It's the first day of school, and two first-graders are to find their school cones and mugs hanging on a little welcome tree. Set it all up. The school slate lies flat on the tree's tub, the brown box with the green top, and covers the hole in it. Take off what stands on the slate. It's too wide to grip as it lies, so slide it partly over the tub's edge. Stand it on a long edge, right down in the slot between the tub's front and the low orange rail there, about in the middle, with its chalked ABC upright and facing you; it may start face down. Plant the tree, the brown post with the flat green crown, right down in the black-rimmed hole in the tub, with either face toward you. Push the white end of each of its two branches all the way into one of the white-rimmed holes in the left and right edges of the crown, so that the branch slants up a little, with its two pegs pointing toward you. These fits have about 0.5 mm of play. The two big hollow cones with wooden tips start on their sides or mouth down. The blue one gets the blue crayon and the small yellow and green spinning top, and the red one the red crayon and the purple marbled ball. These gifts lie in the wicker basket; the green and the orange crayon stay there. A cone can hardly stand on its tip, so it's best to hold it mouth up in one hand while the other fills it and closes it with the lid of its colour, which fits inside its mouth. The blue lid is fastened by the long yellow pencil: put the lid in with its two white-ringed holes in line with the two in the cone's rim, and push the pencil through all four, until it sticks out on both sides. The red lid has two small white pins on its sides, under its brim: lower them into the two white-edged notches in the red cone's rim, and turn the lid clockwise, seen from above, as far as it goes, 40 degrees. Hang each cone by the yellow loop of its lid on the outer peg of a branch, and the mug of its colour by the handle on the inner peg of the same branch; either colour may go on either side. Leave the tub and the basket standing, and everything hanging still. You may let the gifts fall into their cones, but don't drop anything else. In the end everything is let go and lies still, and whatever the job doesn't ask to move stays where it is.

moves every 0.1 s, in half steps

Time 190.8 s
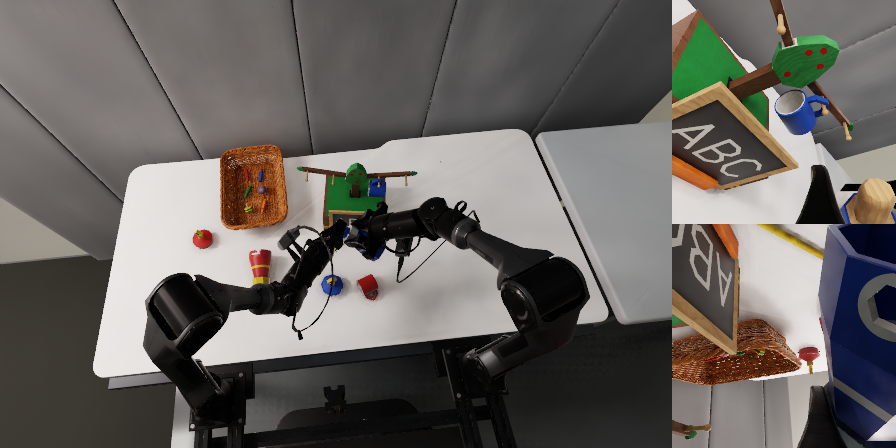C562 R503701351430570514474492404043 L497696356547519586543410496040

R504504498
R504504498
R502504498
R502504496 L498502498
R502504496 L491498485
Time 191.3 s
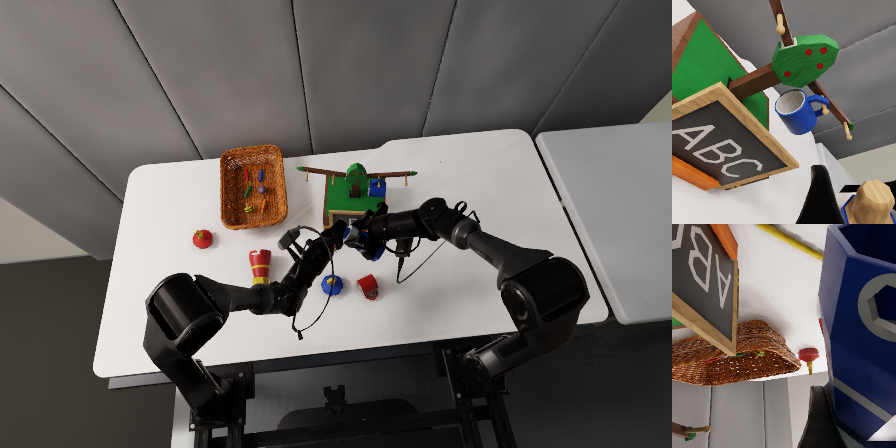C562 R503701351430570513474492404043 L497696356547519586543410496040

L484496473
L468496468498500504500
L456492471498498506500
R498498502510494495490 L441508506489498519500
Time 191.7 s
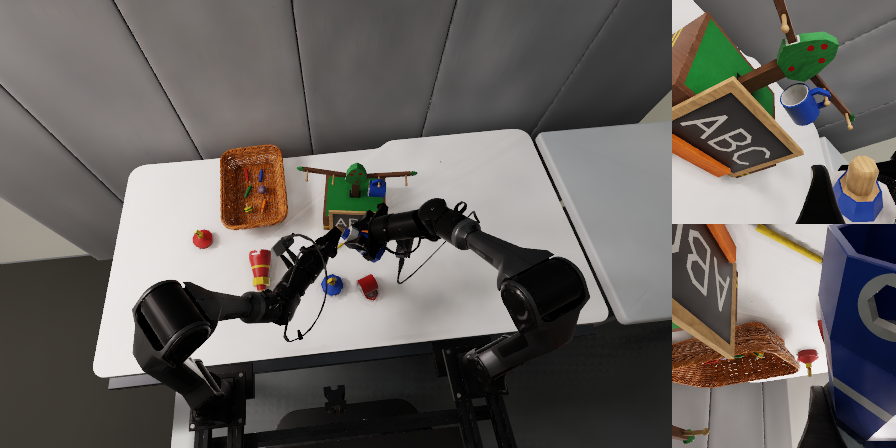C562 R503702351430570513474492404043 L493696350548521585546411496040

R498498504521490488490 L431528537480498531500
R497496510544480475490 L410548574467498546500
R497492514561472466490 L405554591462502555500
R498486522575466459490 L391556596457506561500
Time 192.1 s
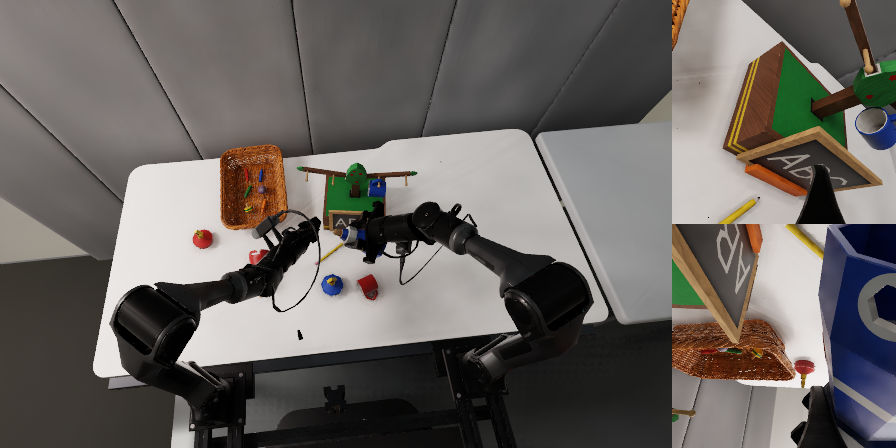C562 R502701351437575521486516402043 L479704363538547580566426512040

R502482528583464458490 L379558593453506563500
R508478533587462456490 L367564582449506562500
R511476535588462454490 L362566576445504560500
R511472535590462455490 L359566568444504558500
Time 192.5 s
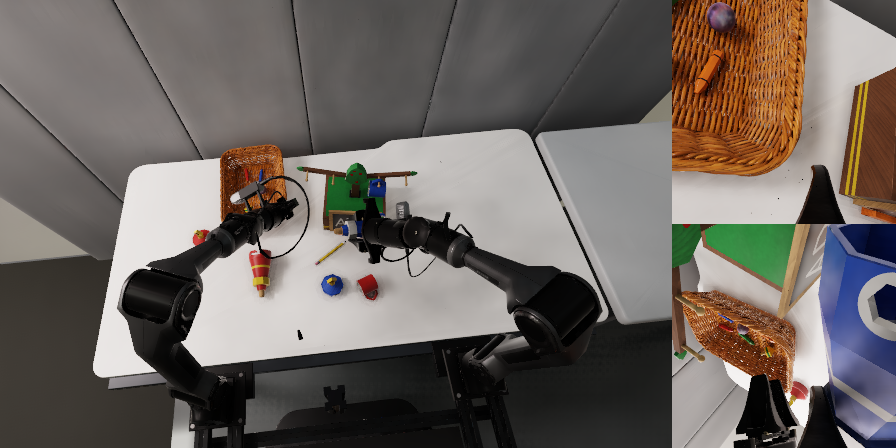C562 R503698354448574543514557419043 L458714378519576562587457526040

R511466535589460457490 L355566563444504556500
R508460533589458457490 L362566552444504552500
R504456528589456457490 L370566544446502550500
R501454520589452457490 L398554528457500539500
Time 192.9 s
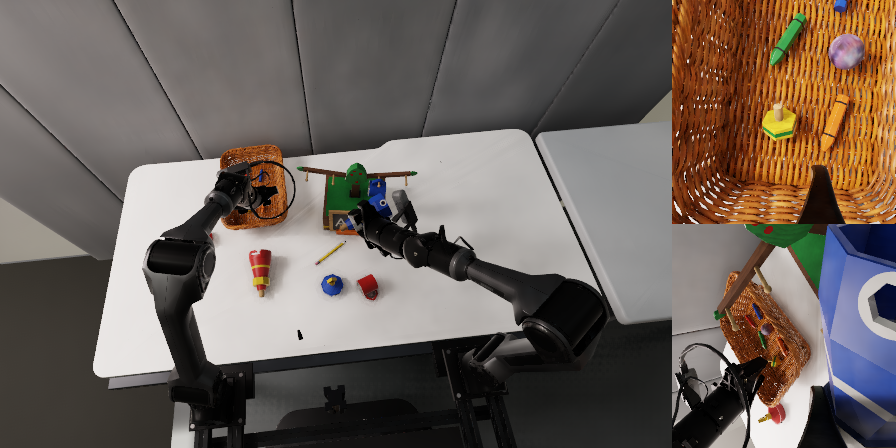C562 R505694358452561563545579458043 L438726388497593536595491531040

R497454514589450457490 L421542516468500530500
R492456503587448458490 L451520506481498517500
R488456495587446458490 L472504500491498509500
R485460485585444460490 L482494499496498504500
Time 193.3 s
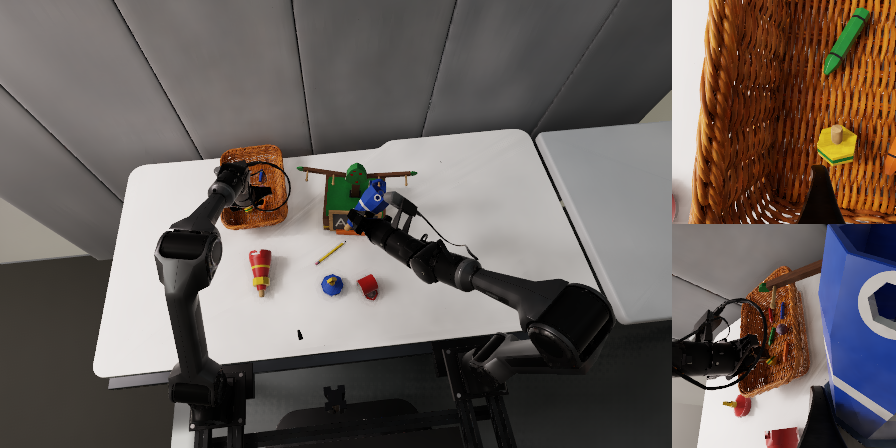C562 R505691357445544571569572510043 L432731389489596526595503530040

R486464477585442460490 L486492499
R487470465583438462490 L486492499
R487476455581436462490 L486494499
R492484445579432462490 L490496499
